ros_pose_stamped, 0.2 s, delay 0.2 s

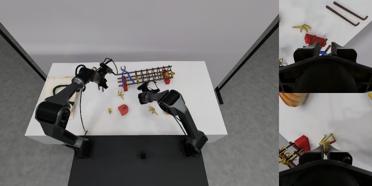R 394 -119 61, 57 -42 -71, -19 77 -61, 6. L 381 222 242, 46 -7 -89, 69 65 31, 24. Camera -161 3 1003, 51 -1 -86, -1 -100 1
right_pose: {position: {x: 0.3937, y: -0.1194, z: 0.0613}, orientation: {x: -0.185, y: 0.905, z: -0.284, w: 0.258}}
right_gripper: {position: 0.0062}
left_pose: {position: {x: 0.3805, y: 0.2224, z: 0.2417}, orientation: {x: 0.413, y: 0.879, z: 0.067, w: 0.230}}
left_gripper: {position: 0.0241}

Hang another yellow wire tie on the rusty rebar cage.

right_pose: {position: {x: 0.3760, y: -0.1089, z: 0.0995}, orientation: {x: -0.186, y: 0.907, z: -0.280, w: 0.254}}
right_gripper: {position: 0.0002}
left_pose: {position: {x: 0.3656, y: 0.2026, z: 0.2123}, orientation: {x: 0.548, y: 0.813, z: 0.095, w: 0.172}}
left_gripper: {position: 0.0255}
